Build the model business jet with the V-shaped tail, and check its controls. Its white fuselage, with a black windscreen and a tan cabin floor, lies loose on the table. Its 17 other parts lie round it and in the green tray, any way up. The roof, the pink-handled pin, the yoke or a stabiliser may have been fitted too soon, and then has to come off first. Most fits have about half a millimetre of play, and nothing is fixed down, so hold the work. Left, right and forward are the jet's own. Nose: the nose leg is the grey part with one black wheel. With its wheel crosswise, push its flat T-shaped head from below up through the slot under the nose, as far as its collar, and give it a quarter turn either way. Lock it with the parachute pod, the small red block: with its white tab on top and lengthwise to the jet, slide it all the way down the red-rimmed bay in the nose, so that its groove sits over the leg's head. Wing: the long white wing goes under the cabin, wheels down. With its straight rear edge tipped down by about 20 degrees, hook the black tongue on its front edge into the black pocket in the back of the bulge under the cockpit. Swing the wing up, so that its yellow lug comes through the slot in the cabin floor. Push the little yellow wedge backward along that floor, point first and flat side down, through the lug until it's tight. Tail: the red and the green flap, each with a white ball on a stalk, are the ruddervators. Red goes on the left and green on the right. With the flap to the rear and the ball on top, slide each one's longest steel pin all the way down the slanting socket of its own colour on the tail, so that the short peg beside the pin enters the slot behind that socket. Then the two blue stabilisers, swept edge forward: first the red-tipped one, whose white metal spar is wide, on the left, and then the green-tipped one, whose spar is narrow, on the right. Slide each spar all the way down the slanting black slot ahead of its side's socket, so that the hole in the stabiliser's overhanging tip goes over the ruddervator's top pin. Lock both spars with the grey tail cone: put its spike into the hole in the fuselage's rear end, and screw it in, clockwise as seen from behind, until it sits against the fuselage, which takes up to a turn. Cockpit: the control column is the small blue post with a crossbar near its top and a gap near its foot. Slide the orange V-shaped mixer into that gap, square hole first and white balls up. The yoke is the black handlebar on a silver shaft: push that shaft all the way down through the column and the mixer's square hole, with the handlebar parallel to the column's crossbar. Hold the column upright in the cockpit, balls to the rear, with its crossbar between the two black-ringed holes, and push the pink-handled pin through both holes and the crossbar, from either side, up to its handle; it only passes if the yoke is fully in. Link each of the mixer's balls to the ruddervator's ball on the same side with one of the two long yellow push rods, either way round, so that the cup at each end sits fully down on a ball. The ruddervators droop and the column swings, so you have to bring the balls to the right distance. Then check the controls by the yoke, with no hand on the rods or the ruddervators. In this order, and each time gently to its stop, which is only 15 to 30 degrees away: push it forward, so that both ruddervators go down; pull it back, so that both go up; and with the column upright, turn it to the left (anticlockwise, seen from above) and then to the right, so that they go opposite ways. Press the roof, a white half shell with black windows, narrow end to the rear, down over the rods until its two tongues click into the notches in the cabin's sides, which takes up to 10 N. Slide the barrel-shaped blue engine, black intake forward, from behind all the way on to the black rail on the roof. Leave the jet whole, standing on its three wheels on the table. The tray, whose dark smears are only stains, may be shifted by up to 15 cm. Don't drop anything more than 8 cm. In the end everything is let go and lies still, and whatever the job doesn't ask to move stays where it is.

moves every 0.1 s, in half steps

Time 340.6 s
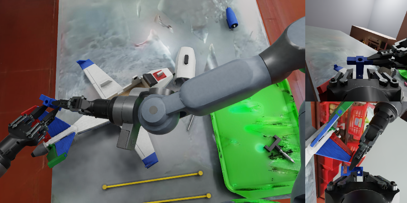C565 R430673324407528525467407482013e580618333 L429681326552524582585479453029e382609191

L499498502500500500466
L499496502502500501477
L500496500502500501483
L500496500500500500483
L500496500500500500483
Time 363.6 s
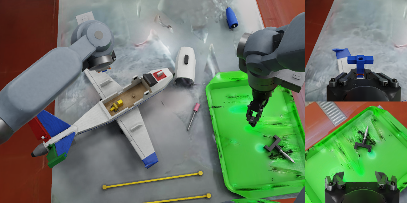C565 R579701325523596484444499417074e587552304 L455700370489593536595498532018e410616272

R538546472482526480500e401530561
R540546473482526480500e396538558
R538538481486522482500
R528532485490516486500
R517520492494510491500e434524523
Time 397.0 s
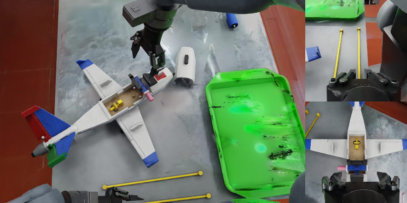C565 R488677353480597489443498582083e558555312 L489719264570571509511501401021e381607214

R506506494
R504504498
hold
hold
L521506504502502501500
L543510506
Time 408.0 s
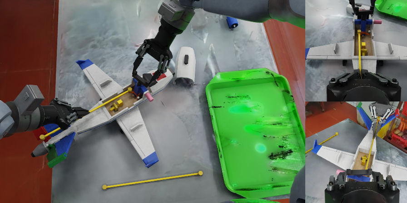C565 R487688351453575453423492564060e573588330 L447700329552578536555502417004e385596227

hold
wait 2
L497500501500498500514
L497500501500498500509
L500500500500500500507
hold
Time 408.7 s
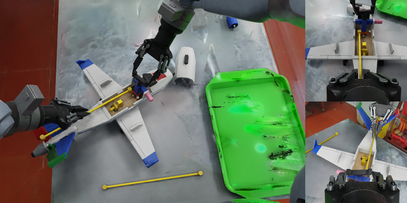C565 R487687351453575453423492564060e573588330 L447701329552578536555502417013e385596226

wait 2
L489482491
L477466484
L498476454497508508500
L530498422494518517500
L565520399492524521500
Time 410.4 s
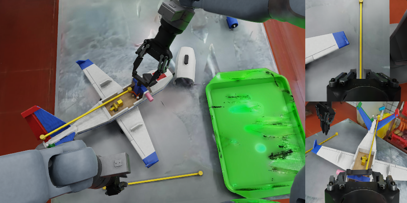C565 R487687351453575453423492564060e573588330 L476713279525597505512501401018e396582243

L506500494e520476517
L497498501
hold
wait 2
L516516505
L531532507497498501500
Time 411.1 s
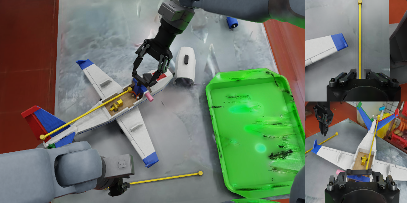C565 R487687351453575453423492564060e573588330 L478715279525597504512501401018e399580248

L535542505e545508572
L530544509e552500572
L514538504
L506530501
L502514501e521494520
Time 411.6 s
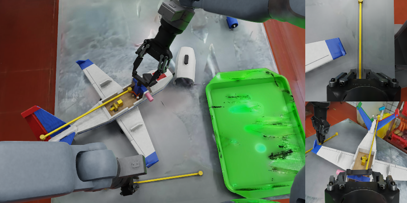C565 R487687351453575453423492564060e573588330 L484724280525597503513500401018e407583260

L500504500e520486513
L495500504502502501481
L499500502502500501481
L500500500500500500489
hold
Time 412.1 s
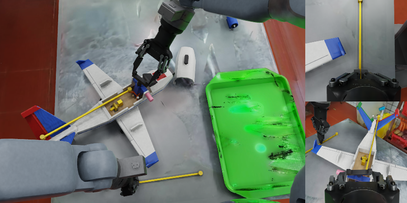C565 R487687351453575453423492564060e573588330 L484724280525597503512500401004e409581261

hold
hold
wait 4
L499476502
L499452502
L484414518501496503497e517412449
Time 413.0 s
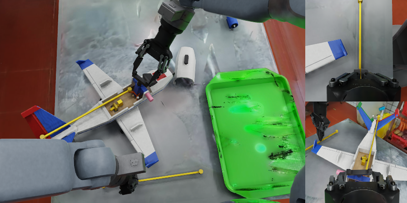C565 R487687351453575453423492564060e573588330 L483717280525597503513499401004e409576257

L467390527500490504497e524390428
L455390543501490506496
L452402539499488506497
L452406543500486507496e532426430
L455404545501488506496e543426435
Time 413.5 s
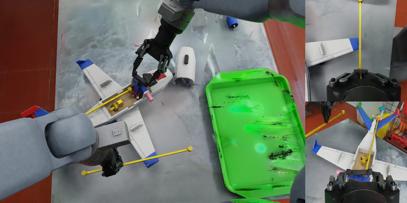C565 R487687351453575453423492564060e573588330 L473691288520598503523498403004e414554239

L452404543500488507496
L451404545500486507496
L421430574501476506496
L390456601504466505496e526482500
L380510607504462505496e518502539
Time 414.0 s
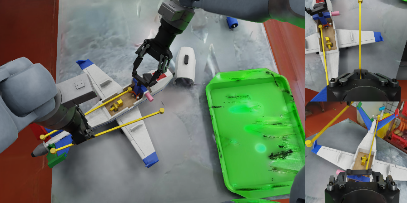C565 R487687351453575453423492564060e573588330 L454675304515599506541500409005e420547232

L387550599505464503496
L424576561500476500496
L457576535500486500496e495534558
L487560513e508520545
L494548501
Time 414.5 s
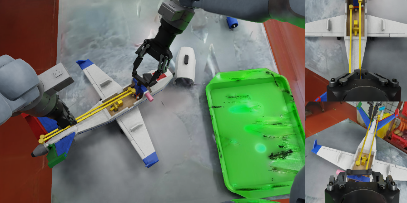C565 R487687351453575453423492564060e573588330 L440691316513599510555501416005e419553244

L500524500
L501510498
hold
hold
R500500500498512499490 L502504501
R500500500495524497490 L502508501
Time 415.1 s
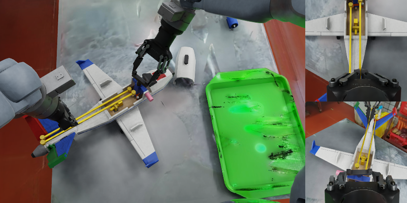C565 R487688351451575455427494568060e575587329 L440693316513599510555501416005e419554246

R501498498492534497490 L503510499
R501500498493538496490 L503510499e513496510
R501498498492538495490 L503510499e514496511
R501498498492538495490 L498510499
R501500498493536496490 L498508499
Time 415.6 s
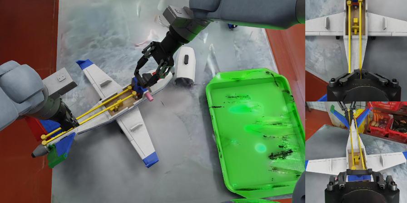C565 R486688351442574468454502589060e583582326 L441695316513599510555501416005e420554248

R501498498495532497490 L501510498
R501498498495526497490 L500506500
R501498498495522497490
R501500498498512499490
R501498498
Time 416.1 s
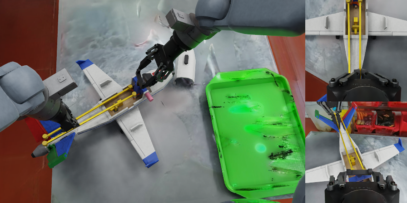C565 R486688351438575477471506595060e589579324 L441696316513599510555501416005e420555249

hold
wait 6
L501504498
L501506498
L501508498
L501510498
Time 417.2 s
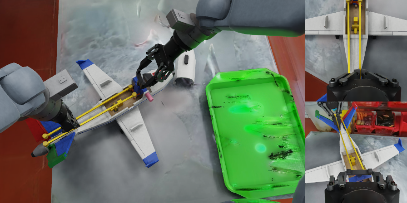C565 R486687351438575477471506595060e589579323 L441697316513599510555501416005e420555249

L501510498
L501508498
L498508499
L498510499
L498506499
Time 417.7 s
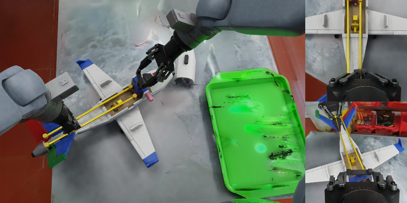C565 R486687351438575477471506595060e589579323 L441699316513599510555501416004e420556250

hold
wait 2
L500500500502502501514
L500500500500502500510
L501500498500500500507
hold
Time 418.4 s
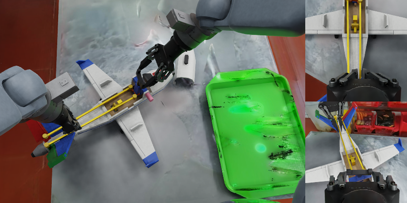C565 R486687351438575477471506595060e589579323 L441699316513599510554501416013e420556250

hold
hold
L497476498
L493454496
L490400496
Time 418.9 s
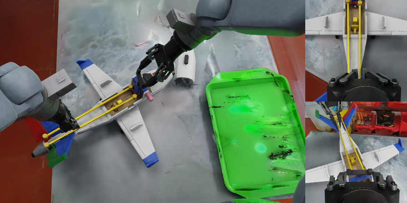C565 R486687351438575477471506595060e589579323 L440693315513599509555501416013e421553246

L490360494
L491366504
L491396504
L494436501
L494458506
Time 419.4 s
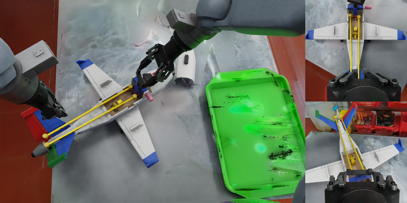C565 R486687351438575477471506595060e589579323 L439667314513599510555501416013e426543232

L497482501e518488497
L497492501e516492501
hold
hold
hold
hold
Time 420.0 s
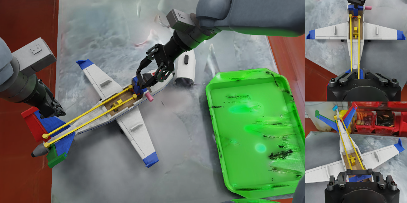C565 R486687351438575477471506595060e589579324 L439666314512599510555502416013e428541232

R500502500502490501490
R500500500503480502490
R499502502506476501490
R499502502506474501490
R500502500506472501490
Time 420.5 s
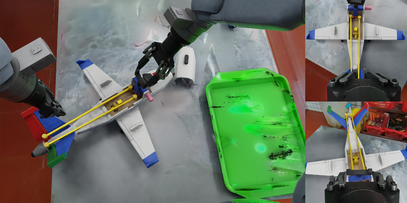C565 R487687350442575468453501588060e584581326 L439666314513599510555502416013e428541232

R499504502506470501490
R501504503501478506490
R502504504497486508490
R502504504495494511490
R502502504492498514490
